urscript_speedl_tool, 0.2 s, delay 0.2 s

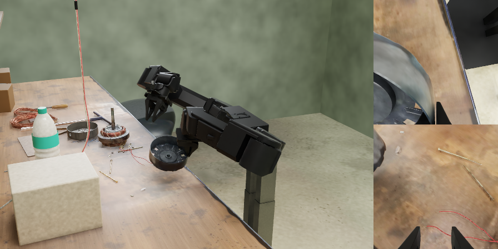R -141 563 1617, -35 72 -60, -88 -3 47, 26. L 5 639 1447, -12 95 30, 99 8 13, 3. Base. Camera 750, 0 34 94, 100 0 0

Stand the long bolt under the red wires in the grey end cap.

speedl(in_tool([-0.073, 0.084, 0.062, -0.17, -0.44, 0.29]), a=5) # right
rq_move(184) # right
speedl(in_tool([0.010, -0.018, 0.088, -0.12, -0.49, -0.08]), a=5) # left
rq_move(255) # left
set_base([0.000, 0.000, 0.01])
